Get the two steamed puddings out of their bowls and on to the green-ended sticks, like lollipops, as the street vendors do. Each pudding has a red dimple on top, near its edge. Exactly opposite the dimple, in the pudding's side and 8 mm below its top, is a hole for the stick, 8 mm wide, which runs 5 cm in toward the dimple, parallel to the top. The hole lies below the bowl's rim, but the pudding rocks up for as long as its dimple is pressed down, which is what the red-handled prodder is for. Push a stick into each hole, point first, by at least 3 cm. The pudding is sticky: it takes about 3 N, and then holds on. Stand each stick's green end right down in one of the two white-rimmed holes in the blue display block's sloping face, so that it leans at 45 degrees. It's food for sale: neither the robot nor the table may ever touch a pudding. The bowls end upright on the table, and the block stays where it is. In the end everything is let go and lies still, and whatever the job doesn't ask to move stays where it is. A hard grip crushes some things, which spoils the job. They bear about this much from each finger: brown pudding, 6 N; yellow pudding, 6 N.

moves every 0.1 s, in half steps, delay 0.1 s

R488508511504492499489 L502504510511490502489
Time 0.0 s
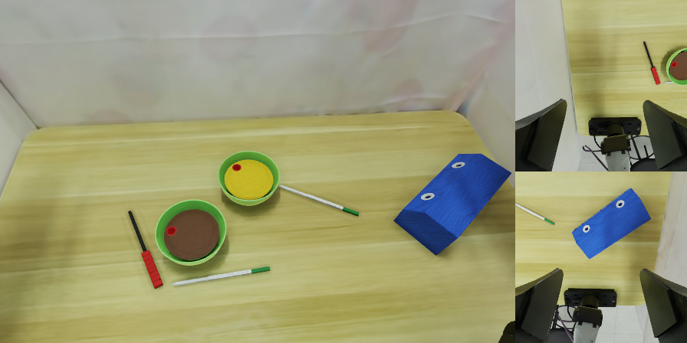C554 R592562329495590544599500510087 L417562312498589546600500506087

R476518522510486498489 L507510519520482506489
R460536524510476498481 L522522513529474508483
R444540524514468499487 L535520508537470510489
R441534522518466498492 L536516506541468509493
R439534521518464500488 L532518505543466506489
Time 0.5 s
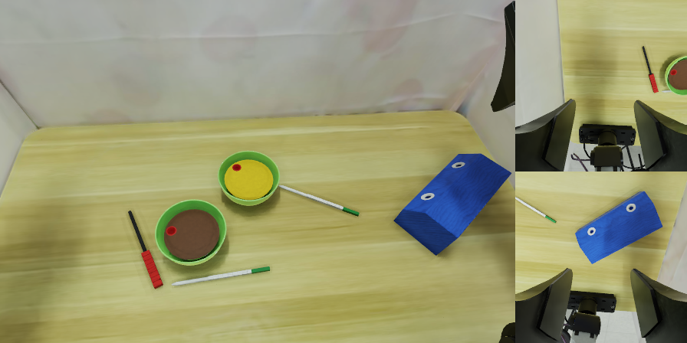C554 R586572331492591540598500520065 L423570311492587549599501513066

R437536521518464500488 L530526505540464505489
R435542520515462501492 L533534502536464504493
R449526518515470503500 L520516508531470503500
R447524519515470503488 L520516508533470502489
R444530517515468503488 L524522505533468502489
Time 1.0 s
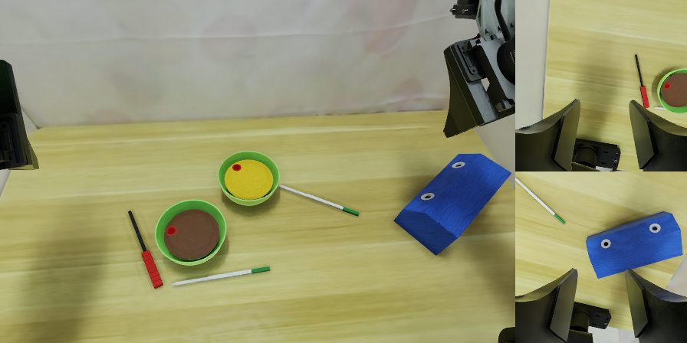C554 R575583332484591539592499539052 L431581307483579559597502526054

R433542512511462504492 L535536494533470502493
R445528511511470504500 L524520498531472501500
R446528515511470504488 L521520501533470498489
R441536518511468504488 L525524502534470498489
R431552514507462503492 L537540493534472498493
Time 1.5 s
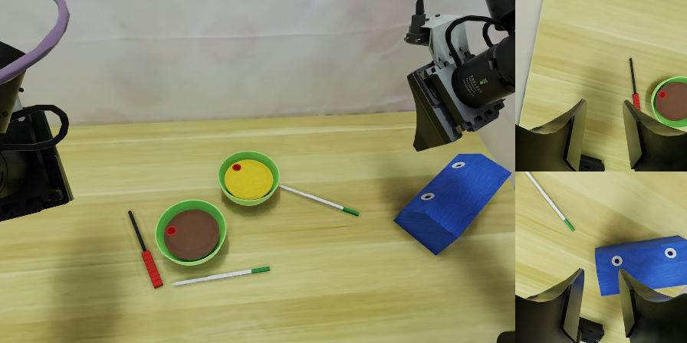C554 R565592333478590538584497555035 L439591303475572565594502534038

R445542513505470503500 L524524498530474497500
R445544513505470503488 L520522499528474497489
R445548509505470503488 L525526500528478497489
R435560505500466502492 L537546491523482501493
R445552503500470502500 L527540494518484500500
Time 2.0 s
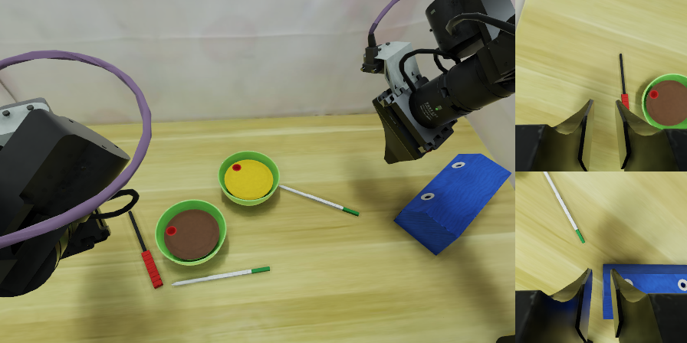C554 R556603333472590533572497569020 L448601300471565570592499539024

R448550504500470502500 L525538494521482501500
R446550505500470502500 L527540492523484501500
R437560503499466502500 L536552485520488506500
R447554500498470500500 L522542491519486504500
R451550499499472502500 L519536495521484503500
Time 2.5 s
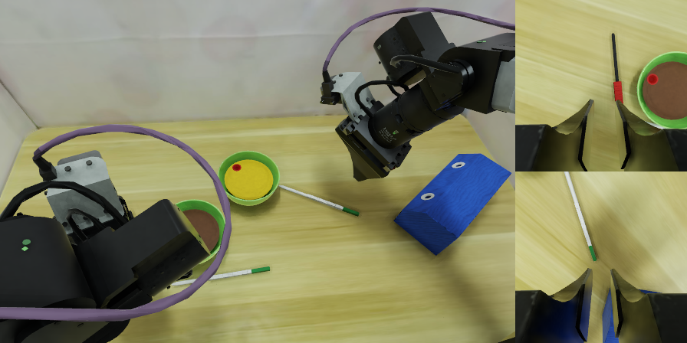C554 R546614332469592525560498580020 L457613295467562571591502541024

R455540502500474502500 L516532496522486505500
R455540502500476502500 L515534494518488508500
R461538499499478502500 L511528495518490506500
R467532498499480502500 L506518499518492506500
R472526496499484502500 L502510500516494507500
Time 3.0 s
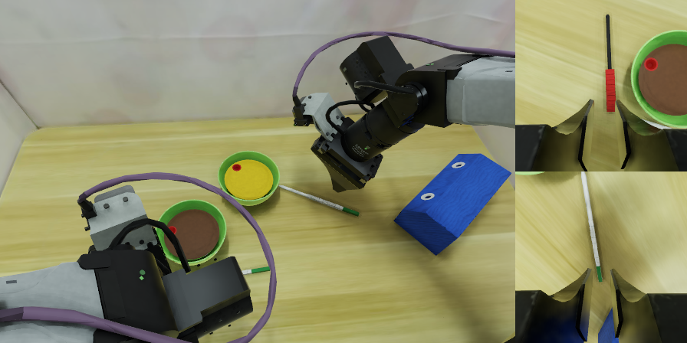C554 R539622332467592521549498587020 L462622293462557572589502545024

R479518497499486502500 L497500503514496505500
R481518496499488502500 L497496505514496505500
R481518496497488503500 L497496505514496505500
R478520495497488503500 L499500502512498507500
R476520495497486503500 L500500502512498509500
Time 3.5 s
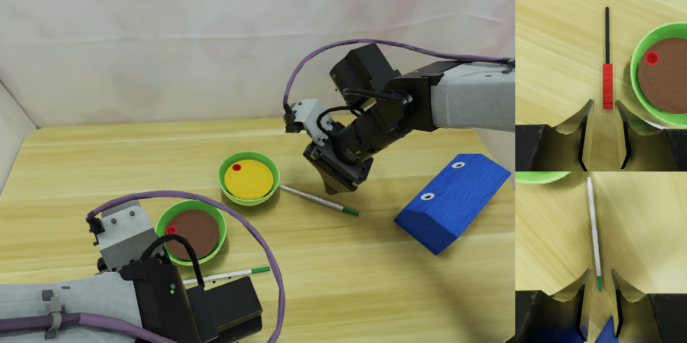C554 R537625333466592519545498589020 L464626292460555573588500548024

R477518497499486504500 L503498503512498507500
R479514499499488504500 L501494506512498507500
R483510498499490504500 L500486508512500505500
R486508495499492502500 L500480510510500506500
R488506495499492502500 L498480509510502508500
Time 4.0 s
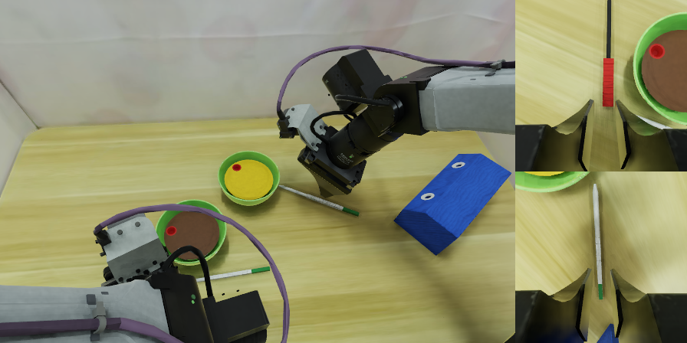C554 R535627333465592518542498591020 L464629291458554573587500550024

R488506495497492503500 L498480509508502508500
R490506494497494503500 L496480507508502508500
R493506496497494503500 L493482506506502509500
R493502497 L490488502502502510500
R496500499 L489492498500502508500
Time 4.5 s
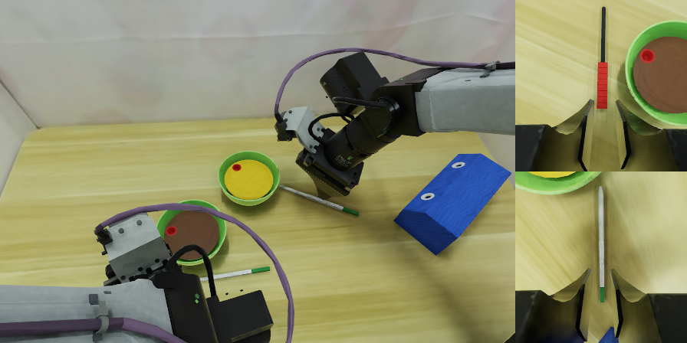C554 R534628332464592516539499592020 L465627292458551575587498550024

L493496497499500506500
L496498499
hold
hold
hold
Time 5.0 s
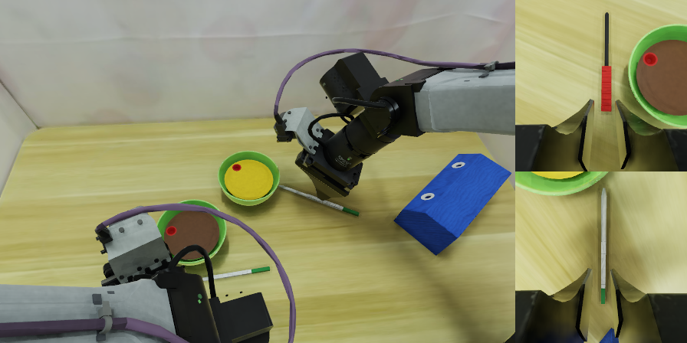C554 R534628332463592515538500592020 L464626292457549576587501549024

hold
R501508506502502500500 L501514506501500496500
R502518510 L502526510
R502520510 L505528511503500493500
R505524505 L498534511
R508524500 L495532512
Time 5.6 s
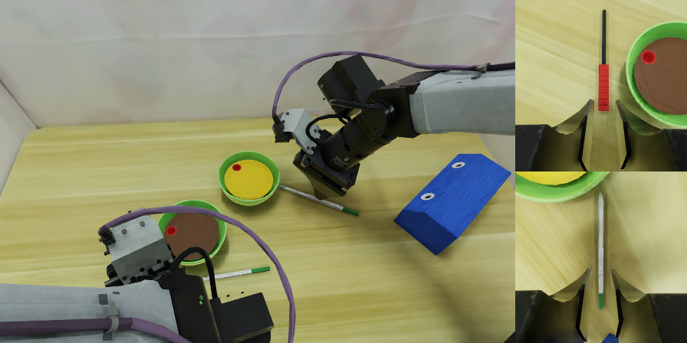C554 R533630333463592516538500592020 L465628293458549576587499549024

R510524498 L494530510
R511526495499502496500 L496530509500500500500
R510526498 L496528509
R510520498 L496524509
R512520497 L494522508
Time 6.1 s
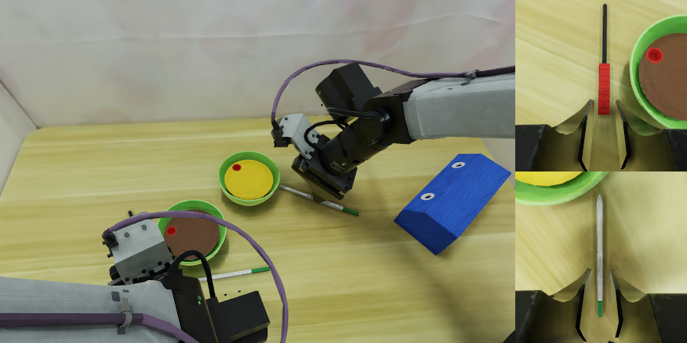C554 R533633333463592516538500592020 L464632293457549576587500549024

R512518497 L494522508
R512516497 L494520508
R511514495 L495516505
R512510497 L497512505
R513510495 L495510505
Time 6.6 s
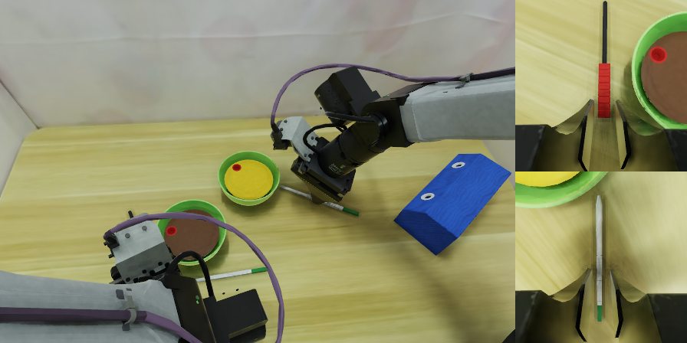C554 R533635333463591516538499592020 L464633294457549576587500549024

R513510495 L495510505
R513510495 L495510503
R512508497 L497508503
R508504500 L499506502
R506502501
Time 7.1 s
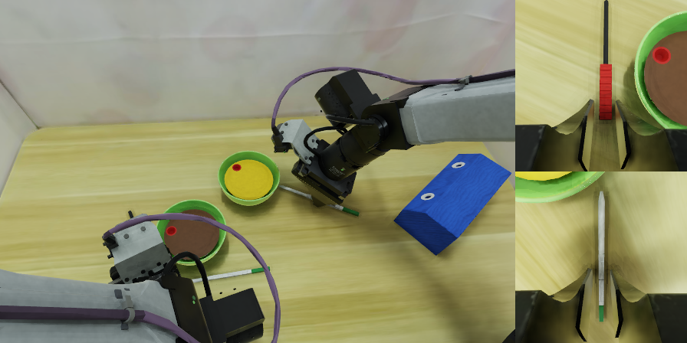C554 R533636332463592515538500592020 L463634294457549576587499549024

R504502501
R504502501
hold
hold
R502500500500500498480 L500500500500500500476
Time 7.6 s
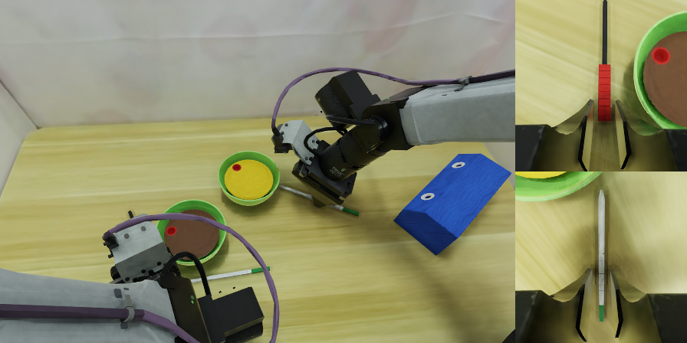C554 R533636332464592515538500592020 L464635295458549576587499549024

R502502500500500498480 L500500498500500500476
R500502498498500500491 L500500498500500500488
L500500498500500500487
L500500498500500500487
hold
R506494492496500499496 L492490492499500502490
R516486488493498496496 L482480486497500507490
R527464485491498496496 L472458476496500509490
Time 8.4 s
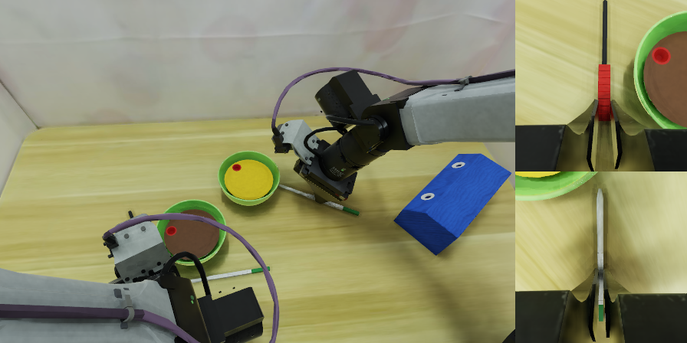C554 R534636333464592516539499592005 L463635295457549576587499549013

R536442487491498496496 L464436469496498509490
R538418487489504496496 L477420471495502505490
R530396487490506500496 L488418474492504502490
R506386480486514501496 L510424491484506493490
R493392469478520501496 L528432504475510483490
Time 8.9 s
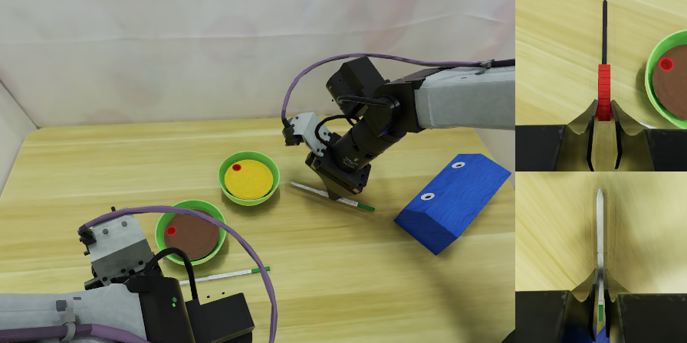C554 R539629332468594511540502592005 L460625292457549576588502548013

R481410453465530500496 L539440518465512475490
R478424441454536498496 L543448527460514468490
R470438433448538498496 L555450532458516461490
R469452429442538497496 L566448534458518452490
R470460427439538496496 L574440536459518448490
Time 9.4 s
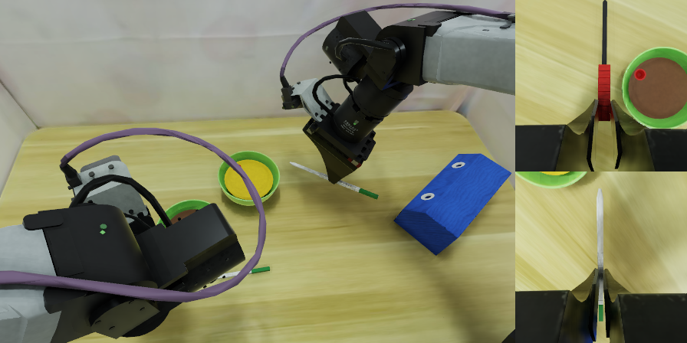C554 R535616330470595503554515583005 L463615297465567565587498549013

R469458429441540495496 L577436537460518444490
R466456434444538497496 L579434537462518443490
R464456436446536498496 L574440534460518446490
R465460438448534498496 L572444528459520448490
R467464440448534498496 L568442525457518448490
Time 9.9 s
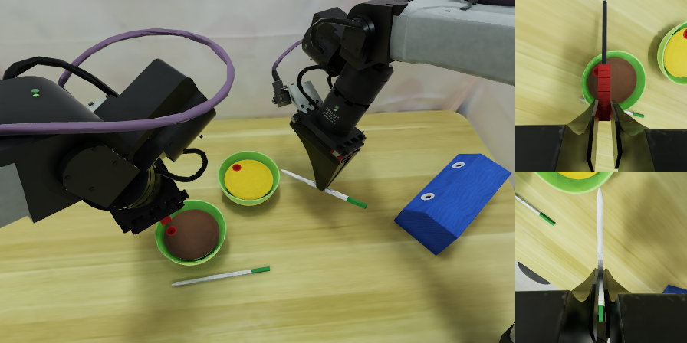C554 R529613324471594483570533564005 L471604308488586549584483551013

R469466439448534498496 L567440523459518448490
R470468441448534498496 L567440523461518448490
R475468446454528496496 L566442526463516447490
R478468452460524497496 L563442530465514449490
R485468460471516499496 L561446531468514450490
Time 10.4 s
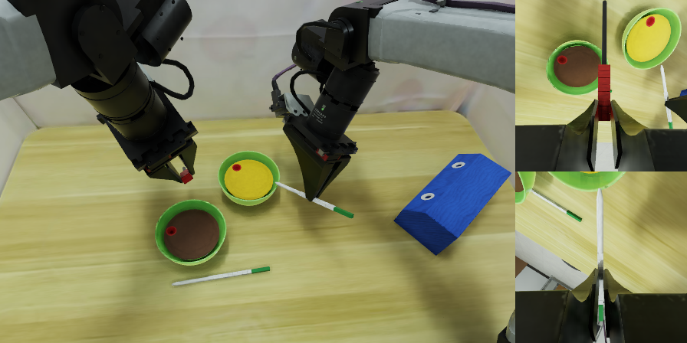C554 R525612318469589468580543542005 L479596318511595529580474554013

R490468465478512501496 L556452528472512453490
R491468471482508502496 L549458517476512458490
R494470475484506502496 L545464510479512462490
R494472475484506502496 L541468509483510465490
R496472474486506501496 L537472508486510468490
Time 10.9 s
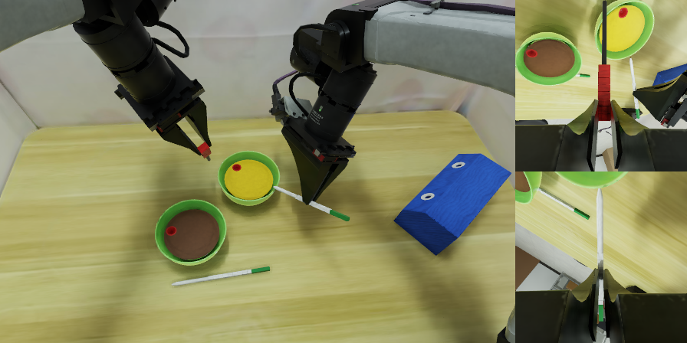C554 R523612317468588464581545537005 L484593326529595514576468557013

R497476478488504501496 L534472506489508470490
R498480484492502500496 L533472509489508472490
R500484490 L530470505492508475490
R501492496 L528472506492508475490
R501496498 L528474504492506475490
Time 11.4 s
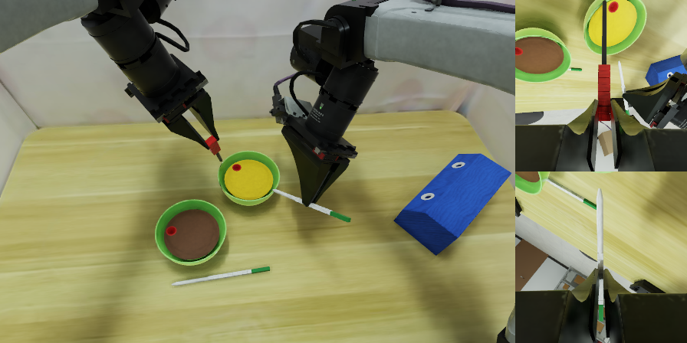C554 R523609314467585460582548532005 L487594329536593508574467559013

L528476506492506475490
L525474502494506477490
L524472498497506480490
L522470497500506482490
L520470497500506482490
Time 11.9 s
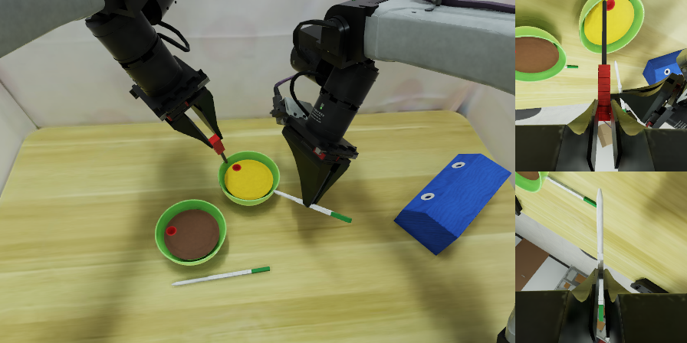C554 R523609313467585459582547532005 L488594330539592504573466560013

L520470497500506484490
L520470497500504484490
L518474498499504486490
L514482497497504488490
L508490498498502492490
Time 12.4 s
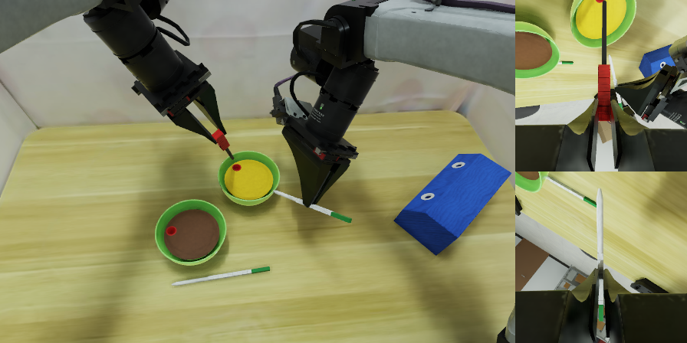C554 R523609313467585459582547532005 L490591330544590504572462558013

L503498497
hold
L500504498
L500504498
L500504498
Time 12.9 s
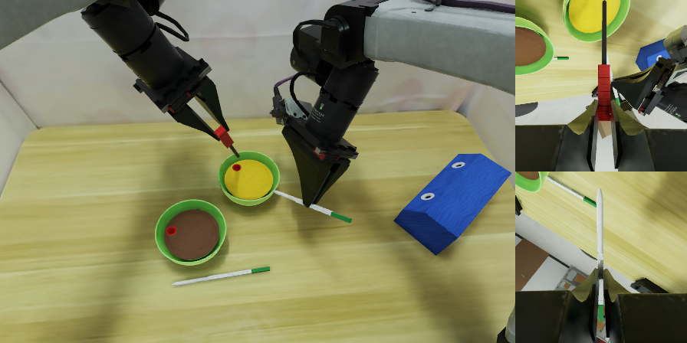C554 R523608313467585459582548532005 L491590330547588503571460558014

L498504499
L500504498
L500504498
L498504499
L500504500
L500504500
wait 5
L499508502498500500490
L499516504496500501490
L499528506493500504490
L502536508491500504490
L502534510491500504490
L502528510492500502490
R499502502 L504518507
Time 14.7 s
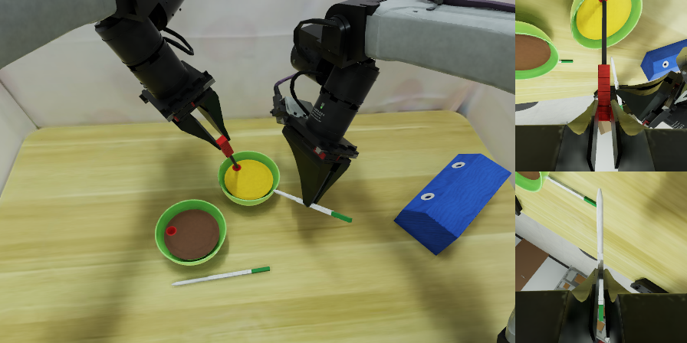C554 R523608313467585459582547532005 L491596330545589498572465560014

R497504505 L506512507498500500490
R492506508 L506510507
R489510513 L506512507498502500490
R487512515 L506512507
R489518513 L508514508498502500490
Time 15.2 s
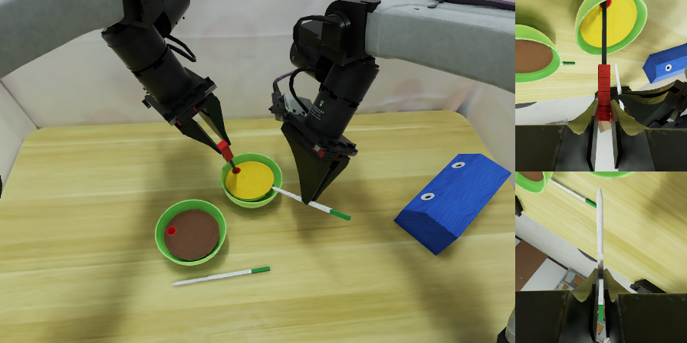C554 R522607314466585461581548533005 L491599330544590496572467561014

R489524513 L508514508
R492528508493500496496 L506514509499500502490
R495530505493500496496 L505512511
R498530500490500494496 L505512511
R498528500492500494496 L505512511
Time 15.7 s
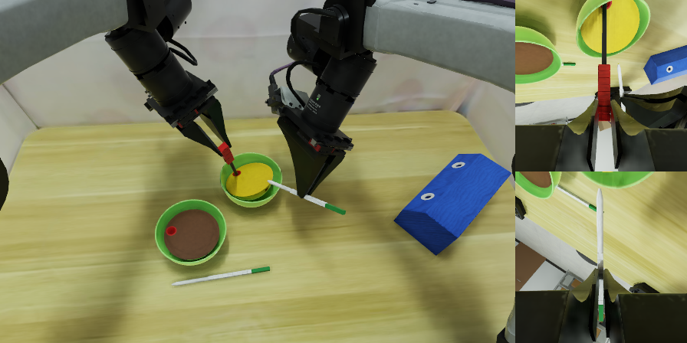C554 R521607316465586463581548534005 L491600331544589494572468562014

R498528500492500494496 L502510510
R500528500493500496496 L502510510
R500524500493500496496 L502510510
R500514500 L502510510
R500506500 L502510508
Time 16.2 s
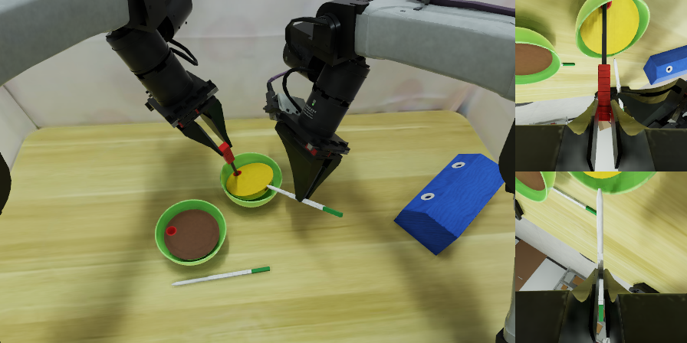C554 R520610316467585460582547533005 L491601331545589494572468562014

L501506506
L501504504
L499504504
L499504502
hold
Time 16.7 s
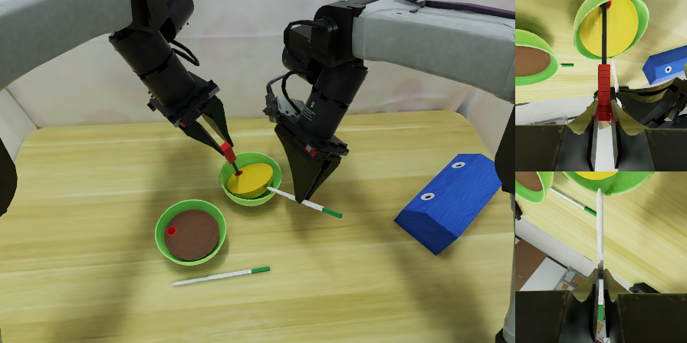C554 R520610316467585460582547533005 L492601332545589494572468562014

hold
hold
hold
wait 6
R501496504
R504494507500502502496
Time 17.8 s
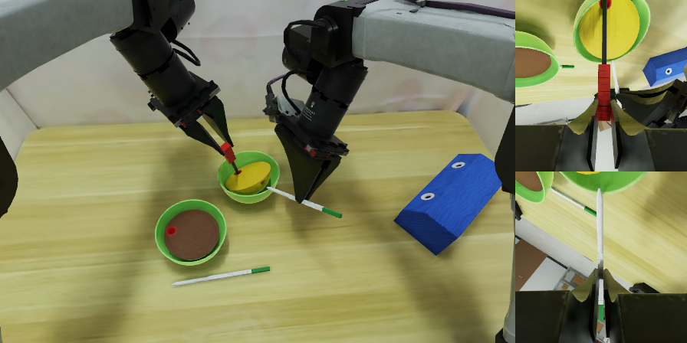C554 R520610316467585460582547533005 L492601332544590494572469562014

R504494509502502501496
R505494505
R505496503
R505496503
R506498501
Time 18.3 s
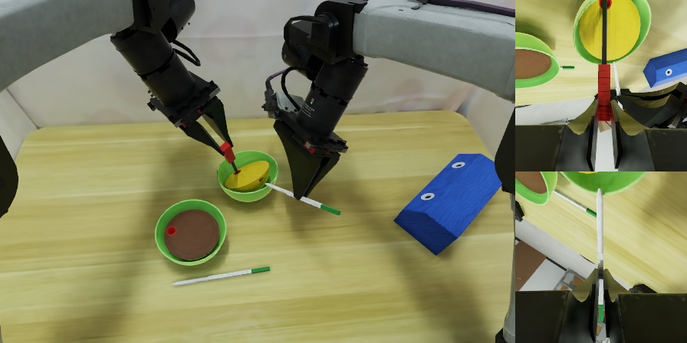C554 R520609317466586461581548534005 L492602332544590495572469562014

R506498501
R506498501
R506498501
R504498501
R504498499
R501498498
R501498498
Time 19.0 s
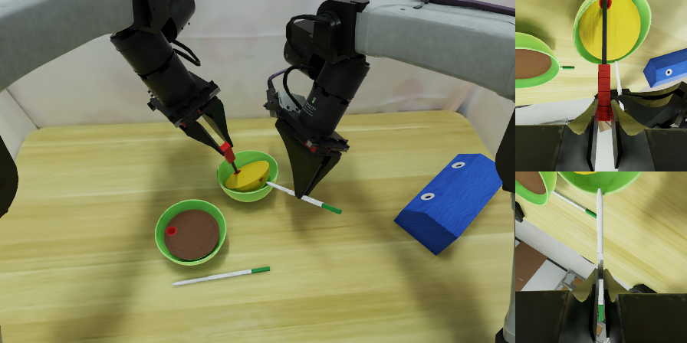C554 R520609318466586461581548533005 L492602332544590495572469562014

R501498498
R501498498
R501498498
R501498496
R501498496
R501500498
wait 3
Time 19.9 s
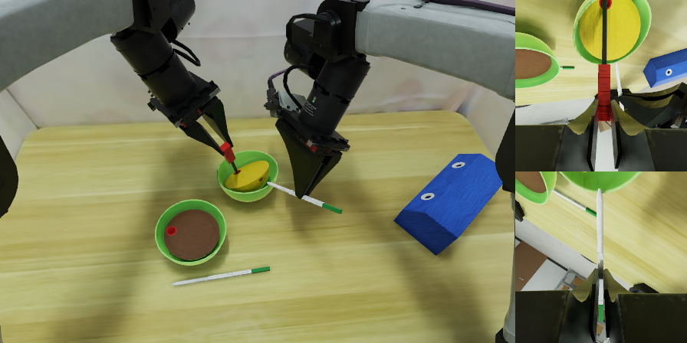C554 R520609317466586461582547533005 L492602332544590495572469562014

R501502498 L501498498
R503504495498500500496 L501498498
R504508493498502499496 L503496495500502500490
R508510490495502497496 L503496495
R510512489 L503496493
R510512489 L504496493
R508510490 L504496493
R507508494 L503494495
R503504497 L503496495
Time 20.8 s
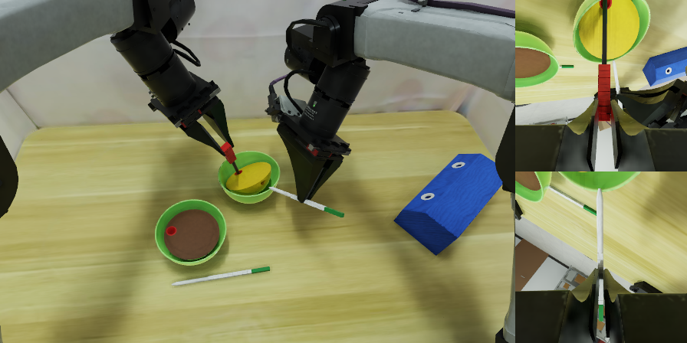C554 R521610316467585459582547532005 L492601332544589494572468562014

R503504497 L503496495
R503504497 L503496495
R502502500 L501496496
L499496496
R497496505 L498496499
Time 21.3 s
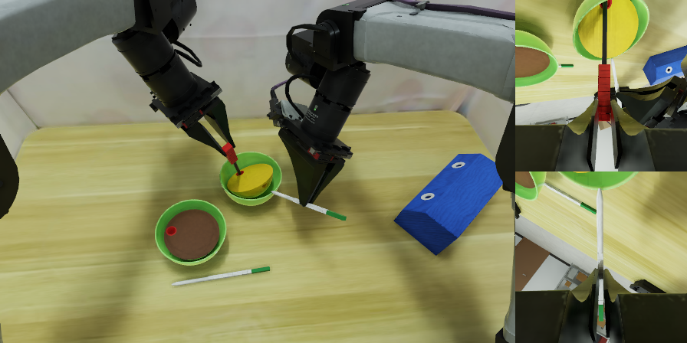C554 R522611315468585458583547531005 L492601331545589494572468561014

R497496505 L498496499
R497496505 L498496499
R497494505 L498496499
R497496503 L498496499
L498496499
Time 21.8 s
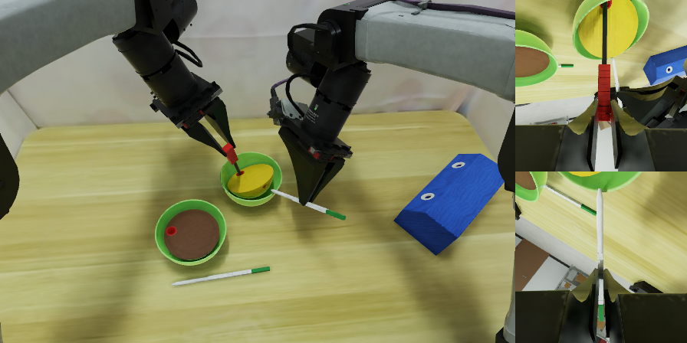C554 R522611316467585459583547531005 L493601331545589494572468561014

L498496499
L498496499
L498496499
L498496499
L496496499
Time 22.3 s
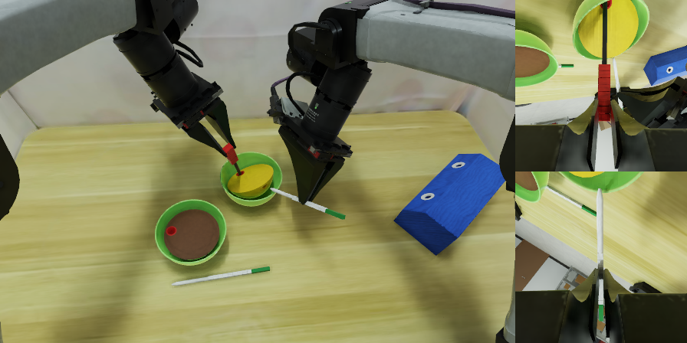C554 R522611316467585459583547531005 L493601331544590494573468561014

L496496501
L496498501
R498500499 L496498501
R493500497500498500496 L496498501
R490502500 L496498501
R486502503500496502496
R485502508
R484504510
R484508510
R486516510
R484520510
R484526510495496497496
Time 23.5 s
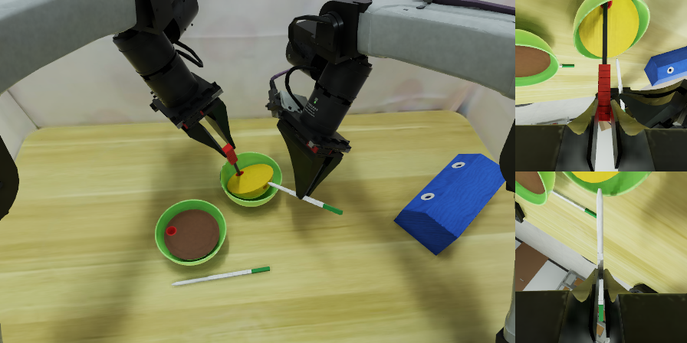C554 R521609318465586462582547533005 L493601331544590494573469561014

R485528508495496497496
R486528503493496497496
R488524501495496497496
R488522501495496497496
R490522500495496497496
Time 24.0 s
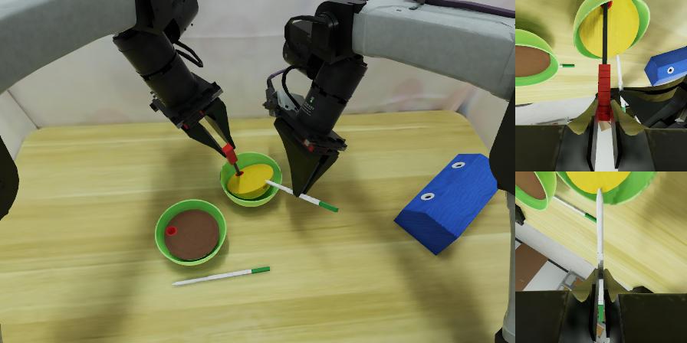C554 R520610319465586462582547533005 L492601331544590494573469561014

R490522500495496497496
R490522500495496497496
R492522500495496497496
R493518497495498497496
R499512496
R501508498
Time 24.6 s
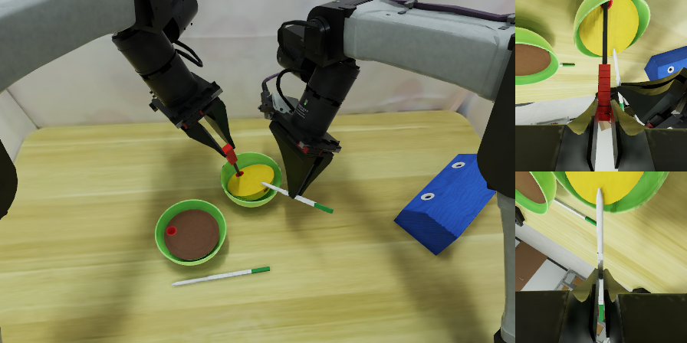C554 R518612319466585461582547533005 L492601331544590494573469561014

R501508498
R501506498
R502506500
R504506499
R504504499
R504504499
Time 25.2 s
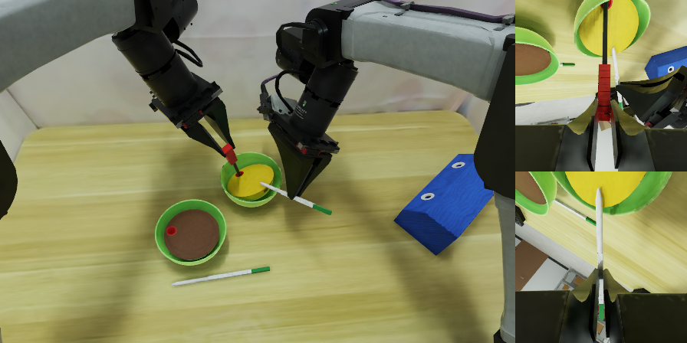C554 R518613319466585460581548533005 L492601331544590493573469561014

R504502499
R504502499
R504502499
R504502499
R504502499
R504502499
R504502499
hold
R505498497
R509496496
R512492491
R517490486498502499496
R520486481
R518478481
R515472486 L496506501
R515468486502500501496 L496508501
R518468481 L494508501
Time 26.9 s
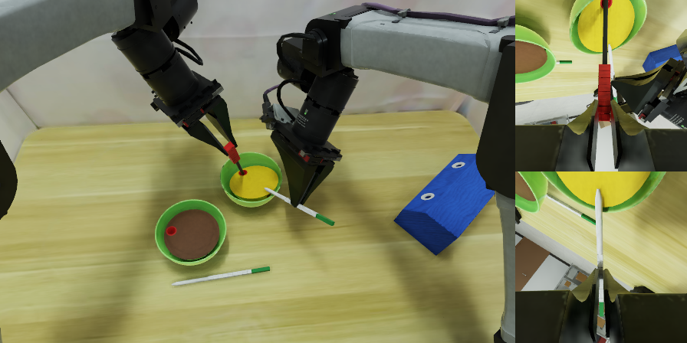C554 R519615317468584457582547531005 L493600331546589493572467561014

R518468481 L495508503
R520468481500500500496 L495508503
R518470481 L494508501
R517472484 L494508501
R517472484 L495508503
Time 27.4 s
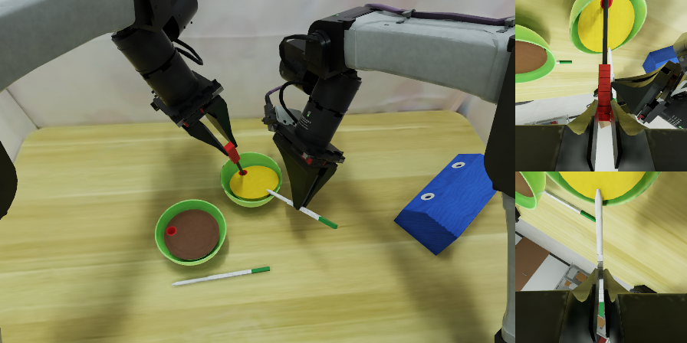C554 R520615316468584457582547531005 L493600331546589493572467561014

R515472486 L494508501
R516472488 L495508503
R516472488 L494508501
R516470488 L494508501
R512472489 L496508501
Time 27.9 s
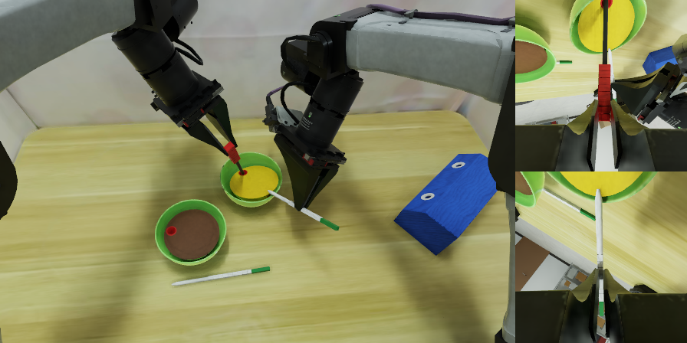C554 R521614315468584457582547531005 L493600331545589493572467561014

R510476491 L496506501
R503484495 L504498499
R495488503 L507492496496502493490
R491492506503500505496 L509492496496502491490
R491494506503500505496 L509492496496502491490
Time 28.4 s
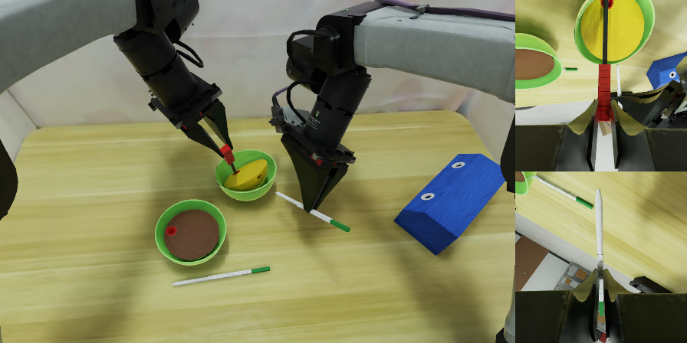C554 R524612313471585456584545531005 L492602331541591495574470560014

R491496506 L509492496496500493490
R491496506 L507492496496500493490
R491496506 L507494496496500493490
R491496506 L505494497497500495490
R491496506 L501496498
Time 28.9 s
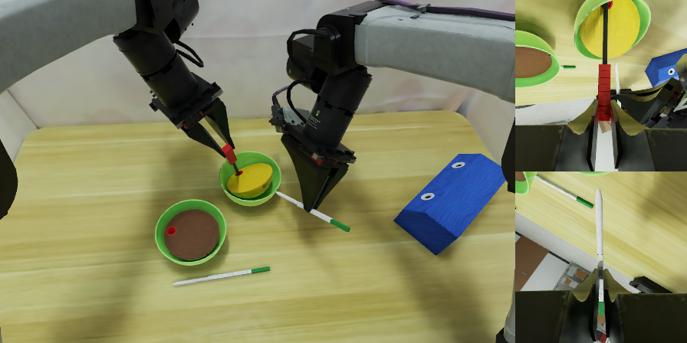C554 R524612313471585456584545531005 L492601331543590494573469561014

R491496506 L502498500
R493498506
R493498504
R495500503
R497500503
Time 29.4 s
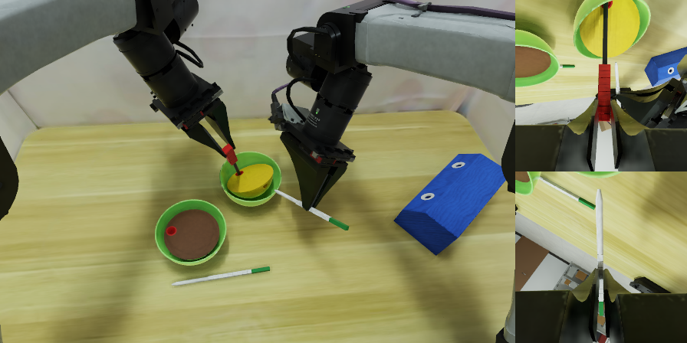C554 R523611313469585457583546531005 L492602331543590494573469561014

hold
hold
hold
hold
hold
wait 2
